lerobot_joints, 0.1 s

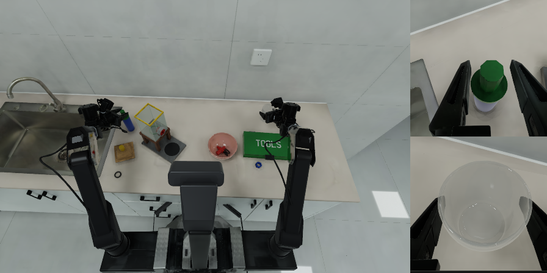R joints -9 134 -94 -18 23 -12, 609 -356 94, 83 27 -49, 30 -95 -2, 70. L joints 17 124 -81 -22 -42 18, 555 389 150, 81 -42 -42, -46 -89 0, 40. Camera -95 -14 981, 52 -1 -85, 0 -100 1
{"right_j1.pos": -8.8, "right_j2.pos": 133.6, "right_j3.pos": -93.8, "right_j4.pos": -17.8, "right_j5.pos": 23.0, "right_j6.pos": -11.8, "right_grip.pos": 66, "left_j1.pos": 16.9, "left_j2.pos": 124.4, "left_j3.pos": -81.0, "left_j4.pos": -22.3, "left_j5.pos": -41.7, "left_j6.pos": 18.5, "left_grip.pos": 38}

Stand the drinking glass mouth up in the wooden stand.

{"right_j1.pos": -5.0, "right_j2.pos": 133.7, "right_j3.pos": -93.9, "right_j4.pos": -17.1, "right_j5.pos": 22.7, "right_j6.pos": -12.6, "right_grip.pos": 27, "left_j1.pos": 16.9, "left_j2.pos": 124.4, "left_j3.pos": -81.0, "left_j4.pos": -22.3, "left_j5.pos": -41.7, "left_j6.pos": 18.5, "left_grip.pos": 39}
